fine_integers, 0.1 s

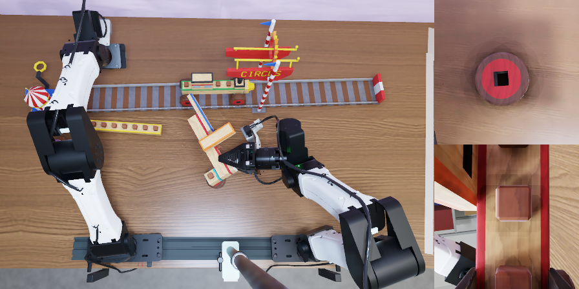R 225 -17 138, 4 96 -28, 1 -28 -96, 31. L 550 332 103, 51 15 -85, 9 -99 -12, 79. Camera 40 21 912, 28 -2 -96, 0 -100 2
22485,-1720,13757,-18564,141,-439,3127,54952,33218,10342,-28918,-813,-8061,7867

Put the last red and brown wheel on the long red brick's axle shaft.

22109,-1318,14788,-17944,-1067,-1060,0,55597,34325,8657,-29986,-2084,-6147,7957
